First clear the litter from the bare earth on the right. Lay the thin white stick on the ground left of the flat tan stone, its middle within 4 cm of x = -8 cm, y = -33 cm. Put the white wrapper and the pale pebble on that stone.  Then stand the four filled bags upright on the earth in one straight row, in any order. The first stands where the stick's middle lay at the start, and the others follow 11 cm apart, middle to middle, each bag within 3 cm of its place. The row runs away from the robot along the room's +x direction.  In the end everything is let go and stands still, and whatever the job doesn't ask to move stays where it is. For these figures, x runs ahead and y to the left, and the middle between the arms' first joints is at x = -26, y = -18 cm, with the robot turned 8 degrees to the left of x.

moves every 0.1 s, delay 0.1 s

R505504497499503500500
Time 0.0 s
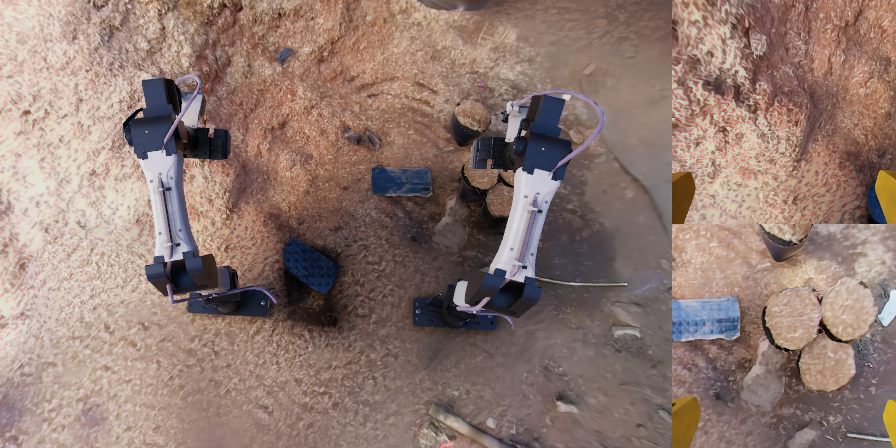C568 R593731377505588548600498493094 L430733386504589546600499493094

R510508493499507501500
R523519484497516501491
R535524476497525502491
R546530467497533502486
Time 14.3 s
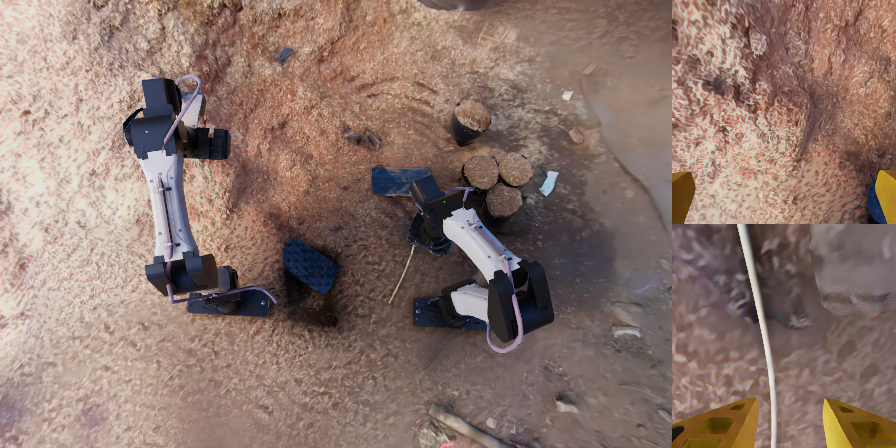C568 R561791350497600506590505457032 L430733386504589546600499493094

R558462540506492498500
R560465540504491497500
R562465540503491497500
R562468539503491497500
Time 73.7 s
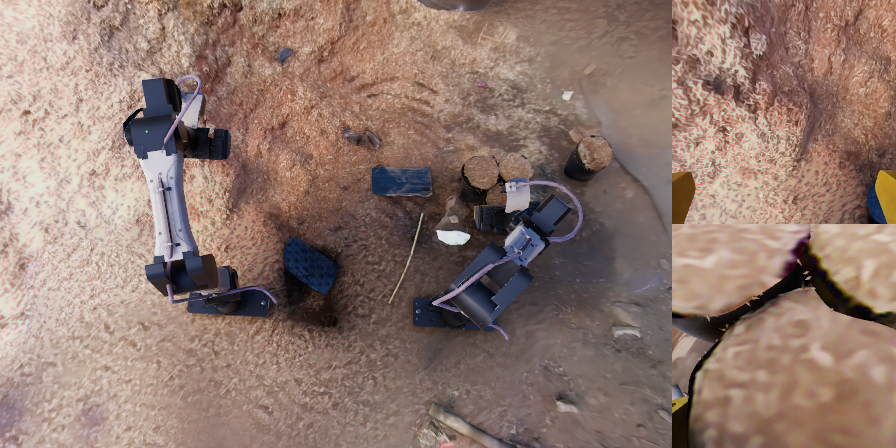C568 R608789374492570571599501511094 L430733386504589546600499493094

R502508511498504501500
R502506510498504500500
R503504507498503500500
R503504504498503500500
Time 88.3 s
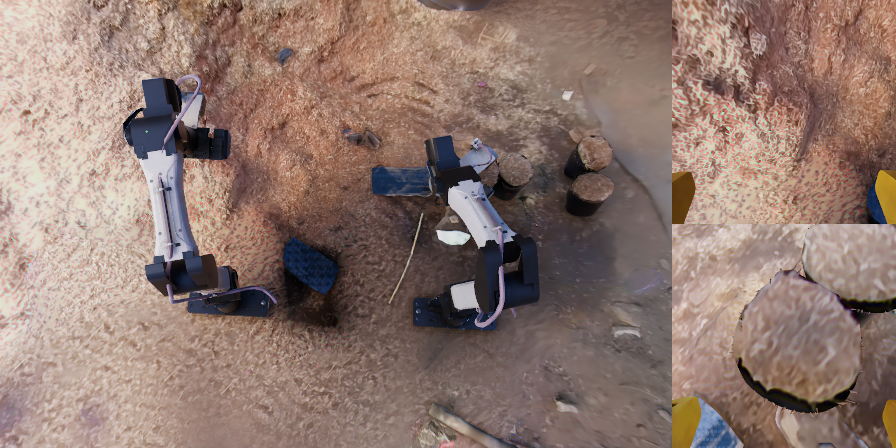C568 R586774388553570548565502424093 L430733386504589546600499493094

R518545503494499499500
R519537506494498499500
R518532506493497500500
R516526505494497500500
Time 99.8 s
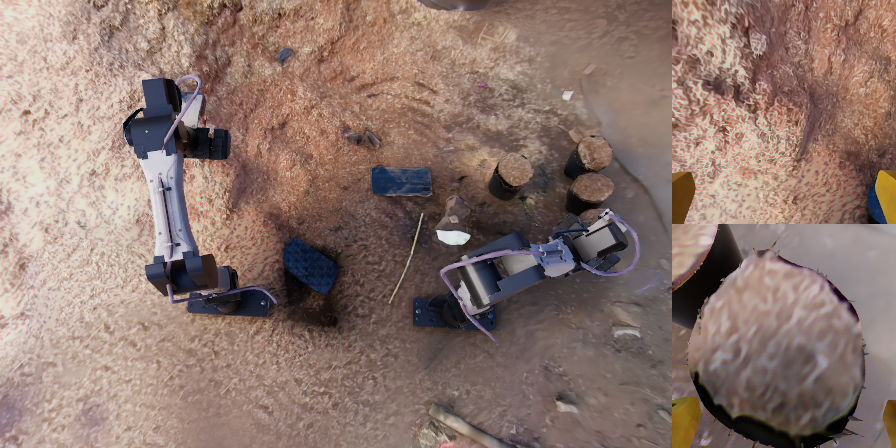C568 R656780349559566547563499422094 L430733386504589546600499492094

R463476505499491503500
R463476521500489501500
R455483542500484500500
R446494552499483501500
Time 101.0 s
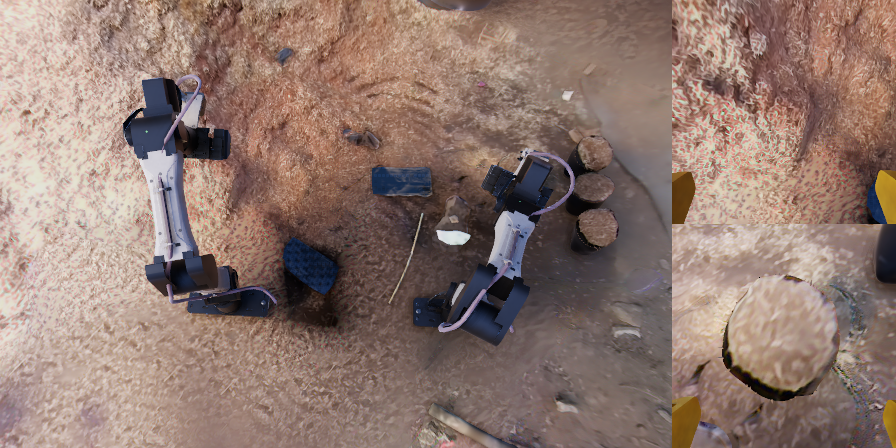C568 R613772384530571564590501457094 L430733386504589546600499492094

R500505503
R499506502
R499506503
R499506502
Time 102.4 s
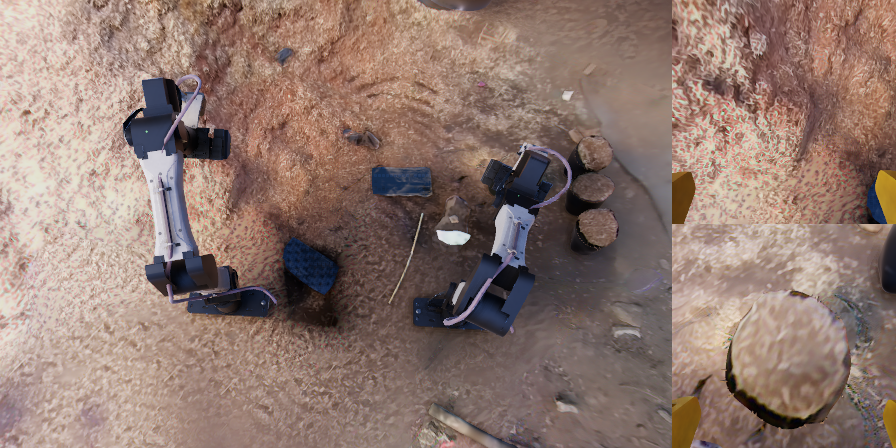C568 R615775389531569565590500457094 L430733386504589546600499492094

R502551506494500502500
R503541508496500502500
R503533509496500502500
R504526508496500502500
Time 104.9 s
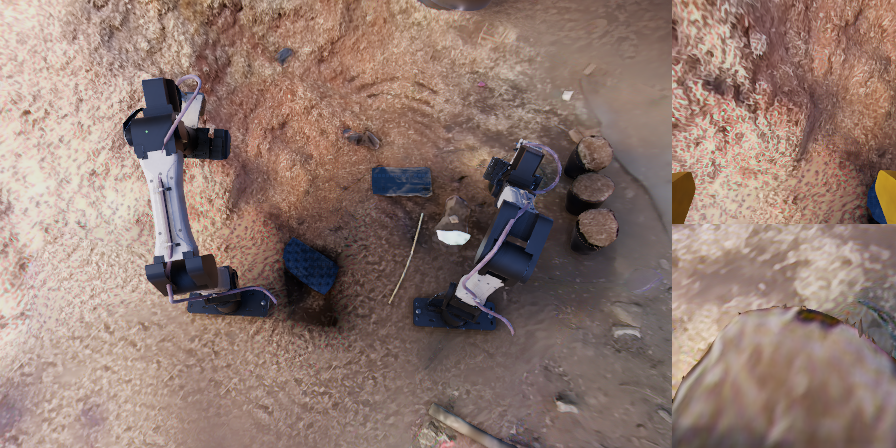C568 R620791400530572563590500456077 L430733386504589546600499492094

R500500498
R499498497
R498490494
R497481491
R496469488
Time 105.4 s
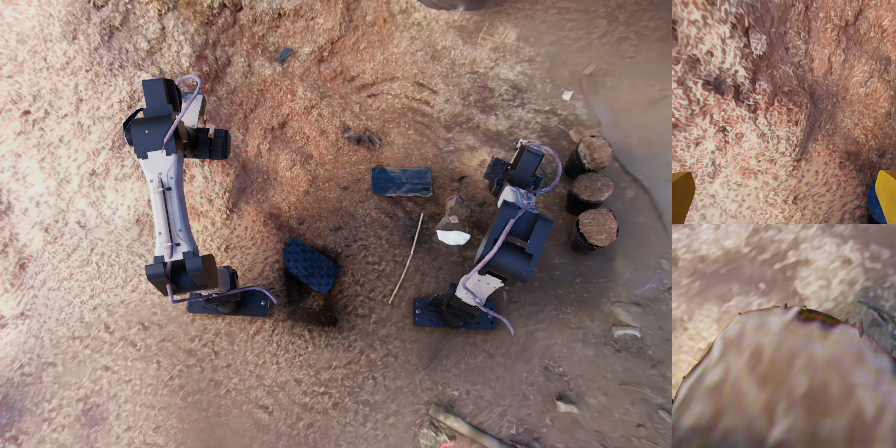C568 R619791398529574561590500456077 L430733386504589546600499492094

R495460488
R499456496506500498500
R502452505510500496500
R504455510511500496500
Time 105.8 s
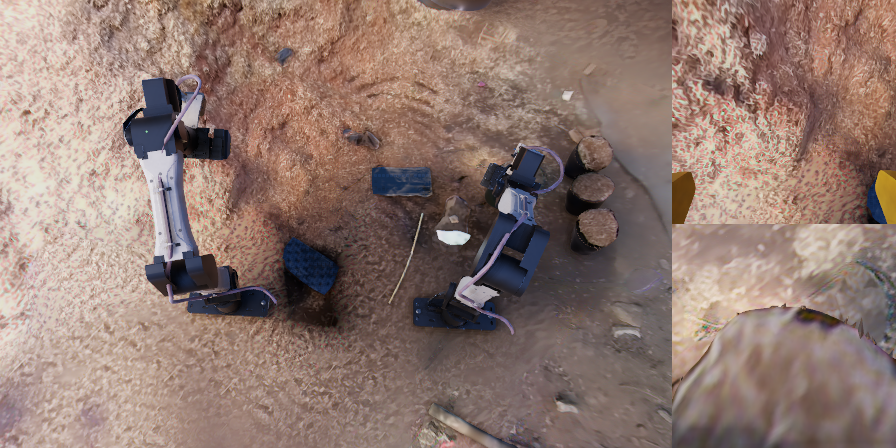C568 R617788393527578556590500456078 L430733386504589546600499492094

R504462509510500496500
R503469508509500497500
R503471507509500497500
R503471507508500497500
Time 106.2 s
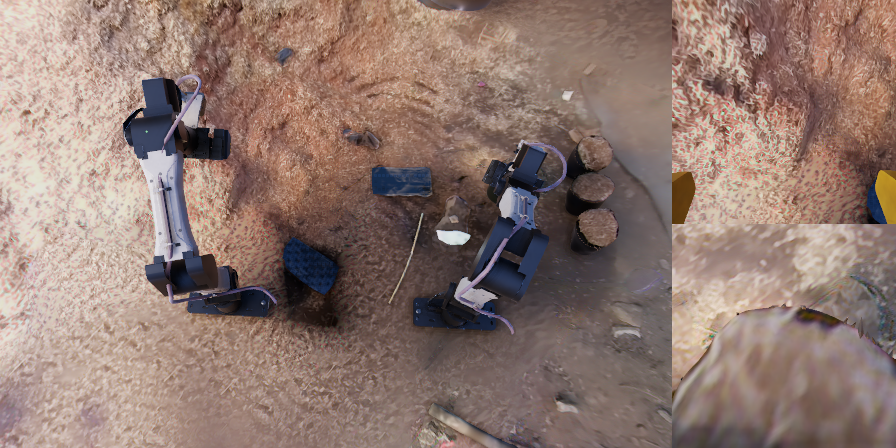C568 R617786393528577557590500456078 L430733386504589546600499492094

R503471507508500497500
R503474507508500497500
R502482505506500498500
R501493503
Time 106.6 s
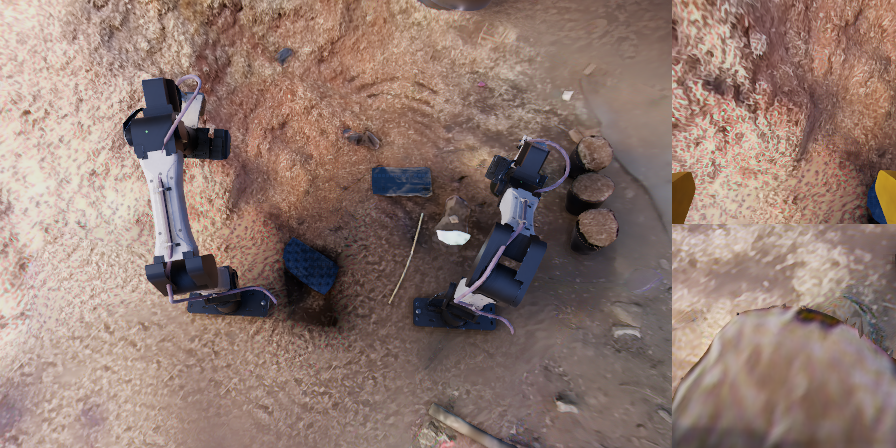C568 R618780394530573561590500456078 L430733386504589546600499492094

R501498502
R501499502
hold
hold
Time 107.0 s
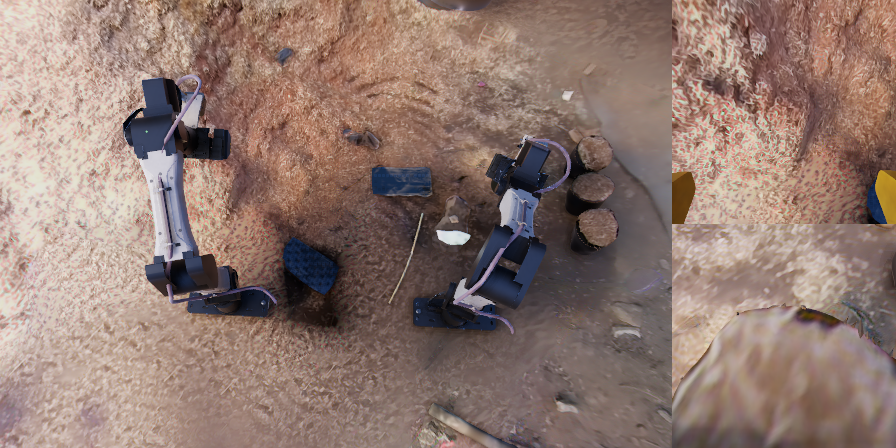C568 R618779395530572562590500456078 L430733386504589546600499492094

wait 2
R502501493
R505501486499502500500
R513501468499504500500
R519505450498505501500
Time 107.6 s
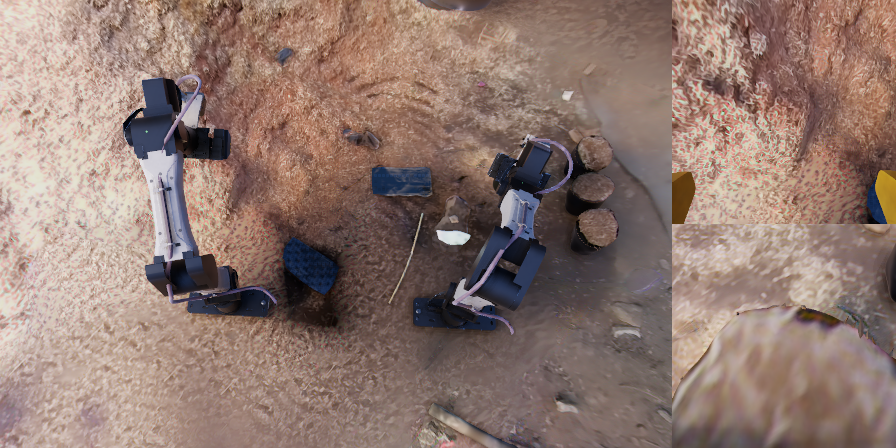C568 R620776394532570563589500455077 L430733386504589546600499492094

R523513431496506502500
R522518424495505502500
R520519424495504502500
R519517427496503502500
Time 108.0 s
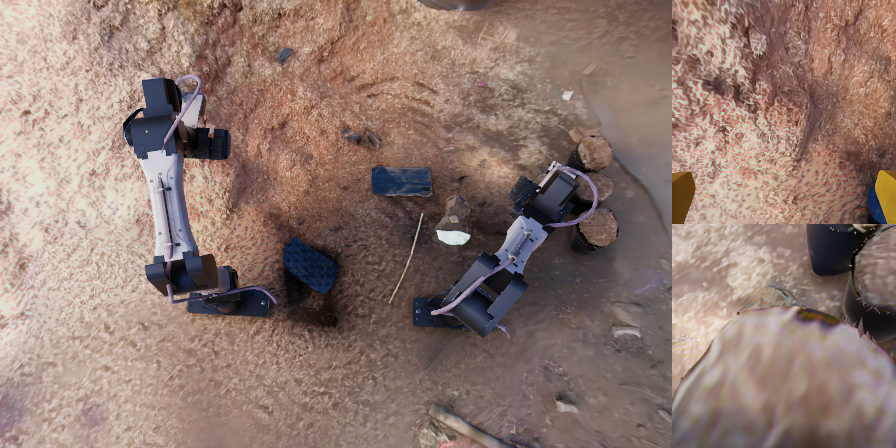C568 R631774372541569559582500442077 L430733386504589546600499492094

R518516429497502503500
R517517431497501503500
R520519439497500503500
R522521447497500503500
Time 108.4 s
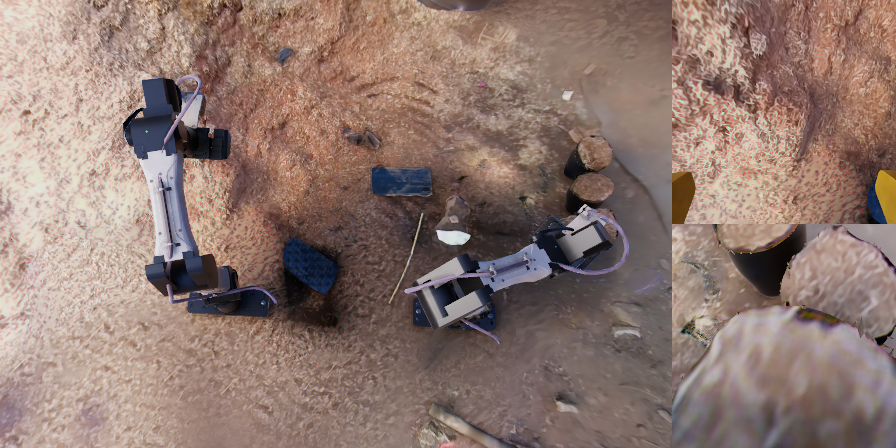C568 R644774342552570549570498429078 L430733386504589546600499492094

R525526466496498503500
R529526481495497501500
R528525497496496499500
R523526502496497499500
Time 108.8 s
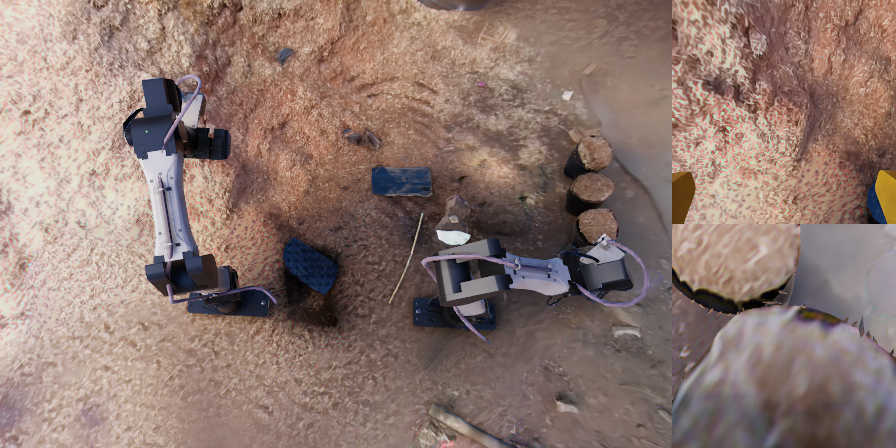C568 R654781331554572543568493427078 L430733386504589546600499492094

R512528503497498501500
R504528502498498502500
R497523503499498503500
R491524503499498505500
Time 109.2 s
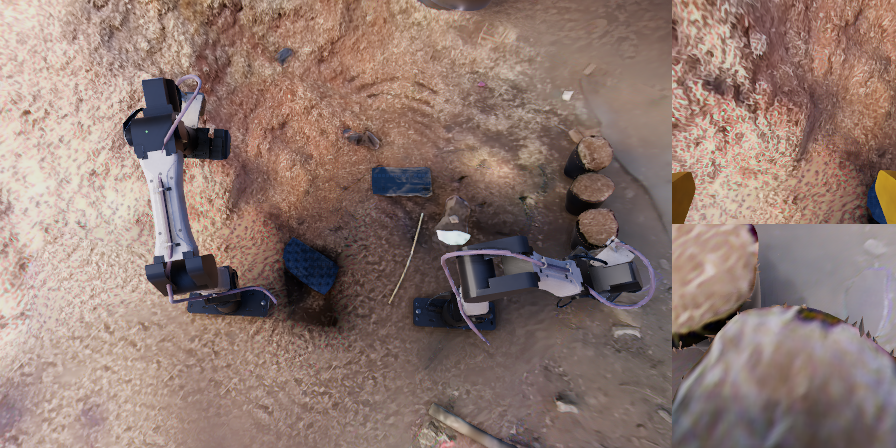C568 R662784331558570542567489427078 L430733386504589546600499492094

R487524502498498506500
R486524502498498507500
R485524502498498507500
R485524502499497507500
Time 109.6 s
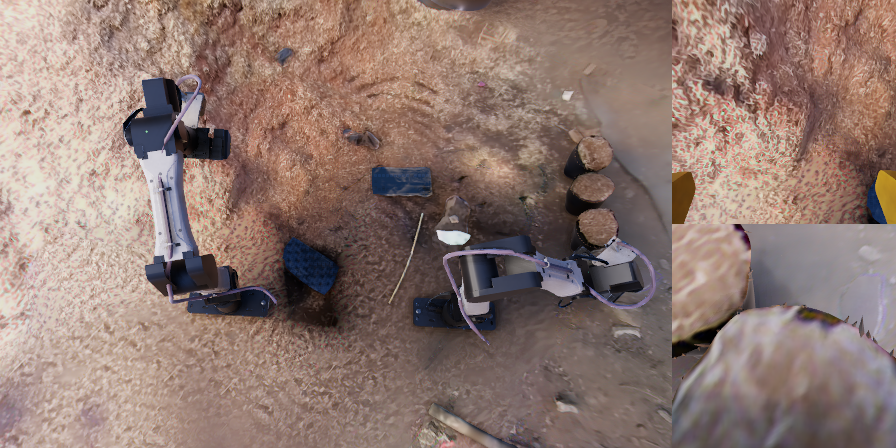C568 R662784331559569542567488427078 L430733386504589546600499492094

R485524502499497507500
R485523502499497507500
R487519502499498506500
R492509502500498504500
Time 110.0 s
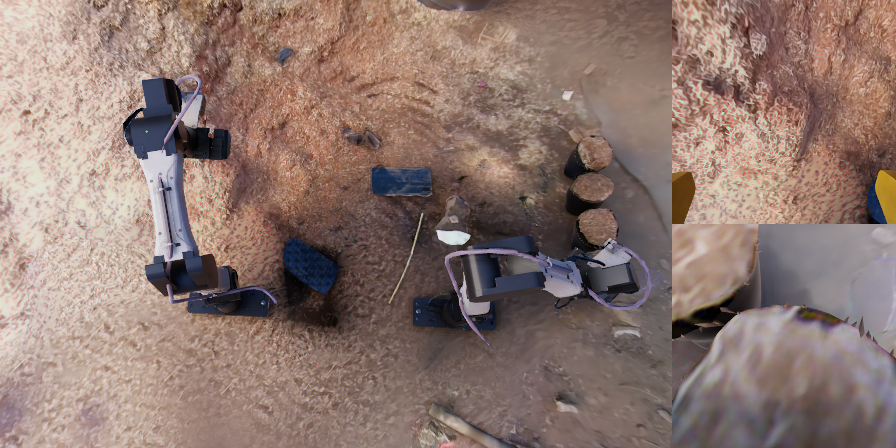C568 R659789331555572542568490427078 L430733386504589546600499492094

R496504502
R497502501
R498501501
R498500501
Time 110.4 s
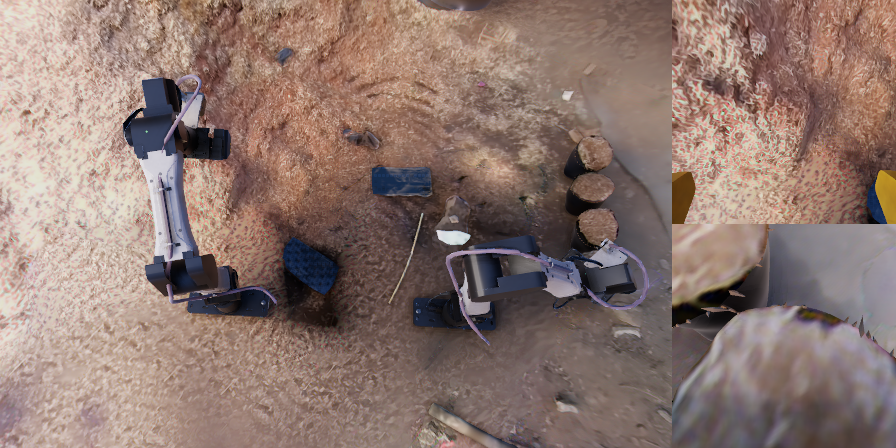C568 R659790332553573542569491428078 L430733386504589546600499492094

hold
hold
hold
R500500500500500499517
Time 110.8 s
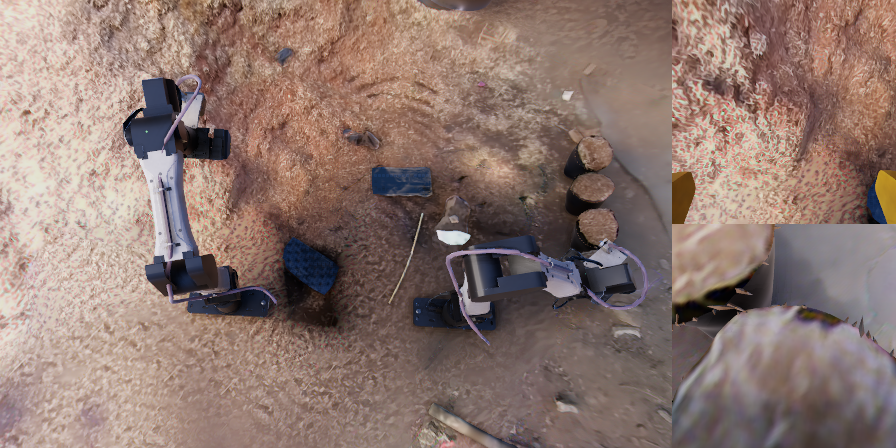C568 R658790332553573543569492428078 L430733386504589546600499492094

R501499500500500499517
R501500499500501500510
hold
hold
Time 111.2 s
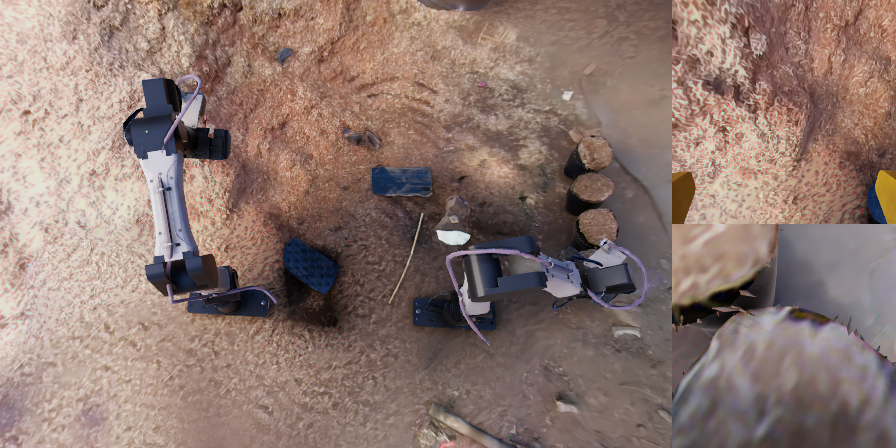C568 R658790332553573543570492429093 L430733386504589546600499492094

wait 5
R499500498
R498500498
R494500496
R490500494
R484497489
R479496485499499501500
R475489480
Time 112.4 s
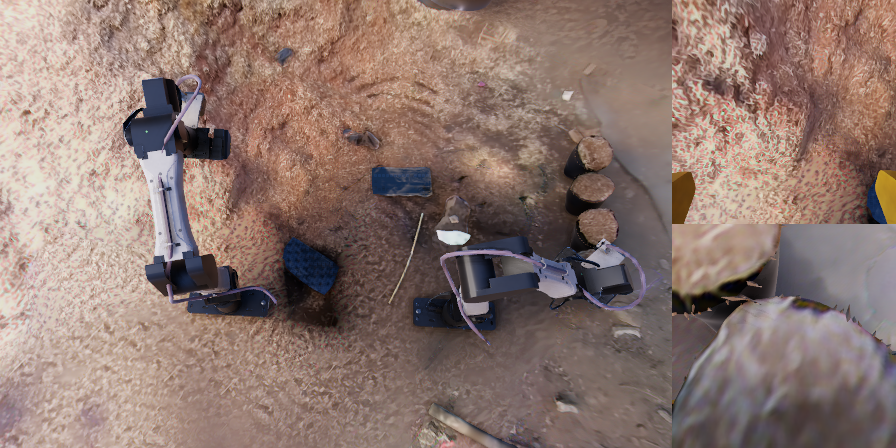C568 R655788330554573542568491427093 L430733386504589546600499492094

R473482481500498501500
R475468485501497500500
R479457488502497499500
R491444493502496495500
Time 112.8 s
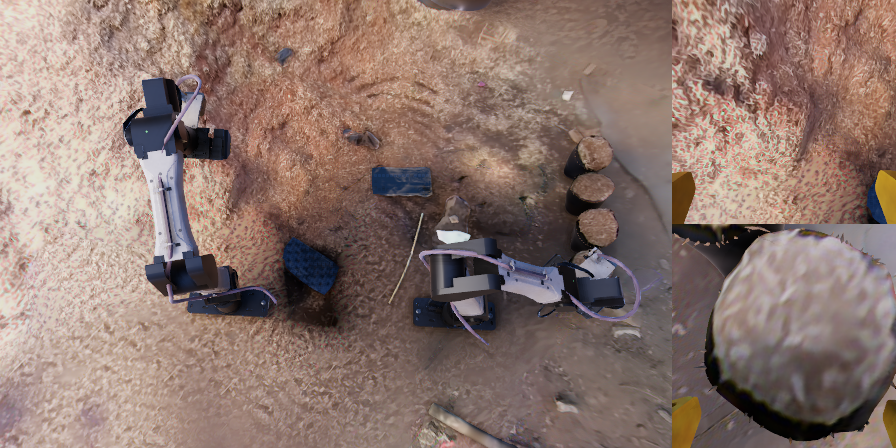C568 R644783323548577541568496427093 L430733386504589546600499492094

R499436497502496492500
R502448500501497493500
R503461501501498494500
R502477501501498496500
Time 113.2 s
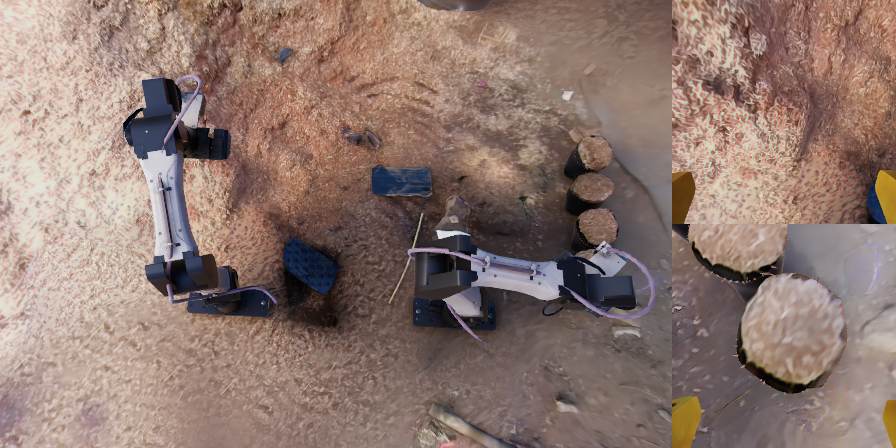C568 R644767322552574541568492428093 L430733386504589546600499492094

R501486501501498498500
R500490501
R500491501
R500492501
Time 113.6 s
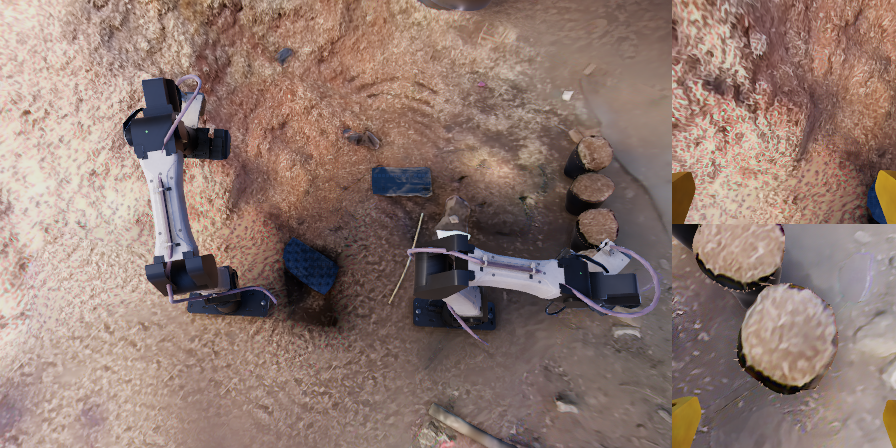C568 R644765322553574541569491428093 L430733386504589546600499492094

R500492501
R500493501
R500495501
R500498501
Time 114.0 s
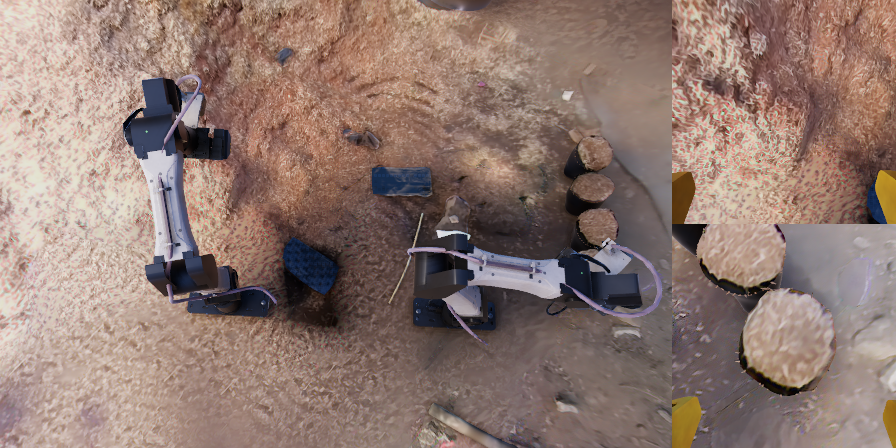C568 R644763322553573543570491429093 L430733386504589546600499492094

hold
hold
hold
hold
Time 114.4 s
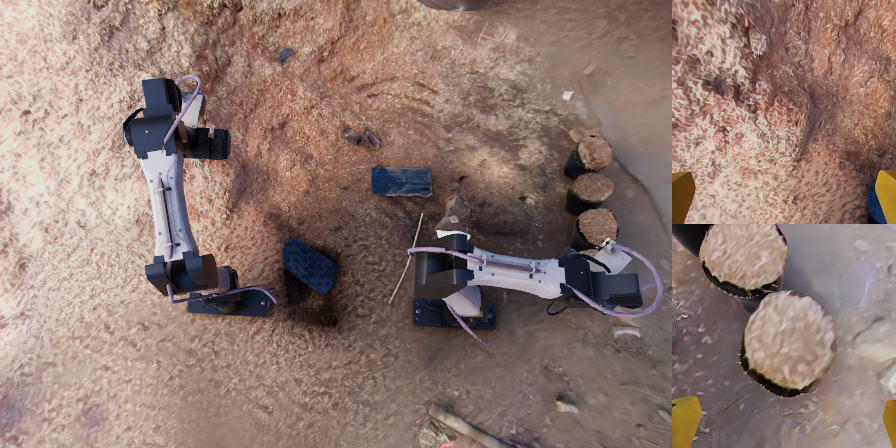C568 R644763322553573543570491429093 L430733386504589546600499492094

hold
hold
hold
hold
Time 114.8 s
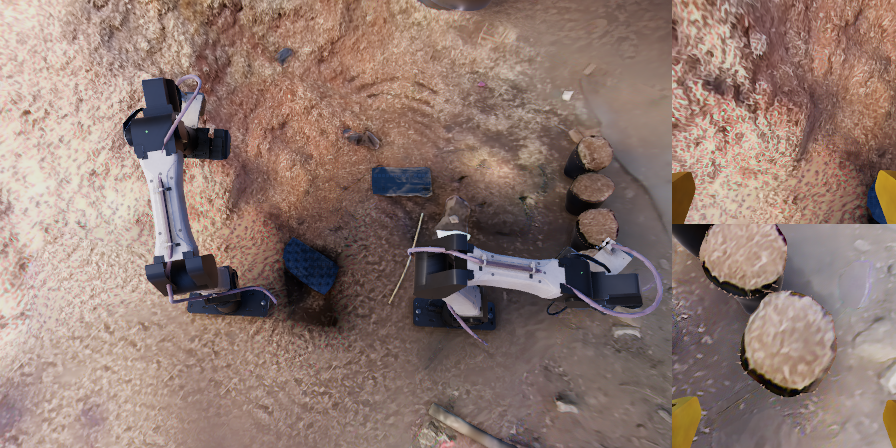C568 R644763322553573543570491429093 L430733386504589546600499492094

hold
hold
hold
hold
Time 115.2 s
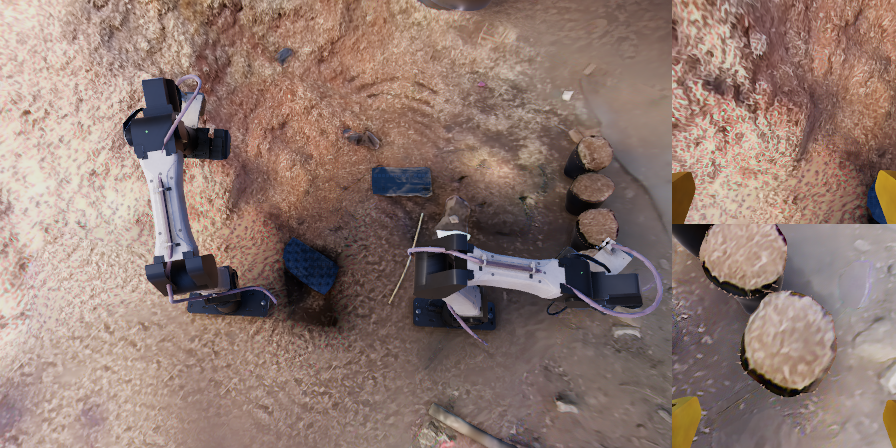C568 R644763322553573543570491429093 L430733386504589546600499492094

hold
hold
hold
hold
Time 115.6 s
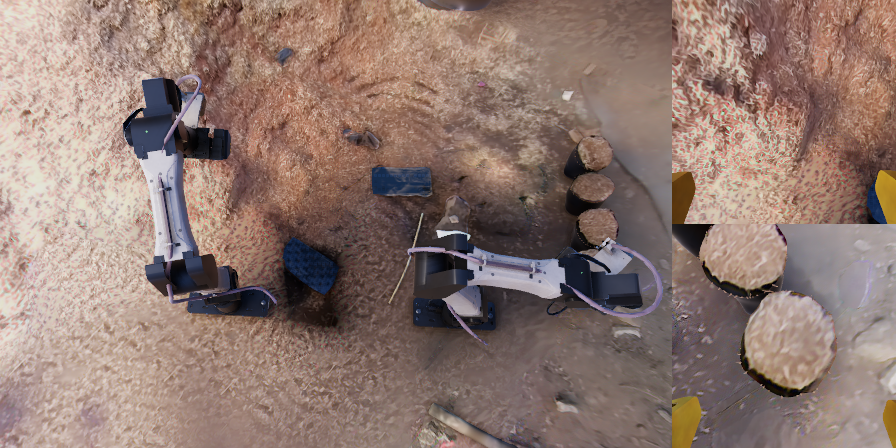C568 R644763322553573543570491429093 L430733386504589546600499492094

done
